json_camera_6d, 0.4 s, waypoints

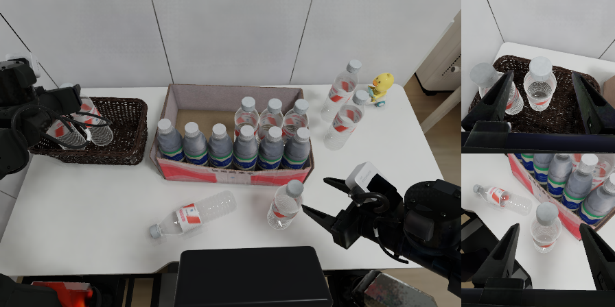R 157 74 482, -62 -28 73, 70 -62 35, 65. L -374 -139 597, -20 -52 83, 97 -19 11, 65. Camera 708, 0 -49 -87
{"right": {"position": [0.157, 0.074, 0.482], "rotation": [-0.358, -0.731, -0.580, 0.698, -0.623, 0.354], "gripper": 0.065}, "left": {"position": [-0.374, -0.139, 0.597], "rotation": [-0.105, -0.829, -0.549, 0.975, -0.195, 0.108], "gripper": 0.065}}

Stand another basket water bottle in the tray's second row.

{"right": {"position": [0.157, 0.074, 0.482], "rotation": [-0.359, -0.731, -0.580, 0.697, -0.623, 0.354], "gripper": 0.066}, "left": {"position": [-0.382, -0.148, 0.636], "rotation": [-0.109, -0.834, -0.541, 0.973, -0.201, 0.114], "gripper": 0.056}}
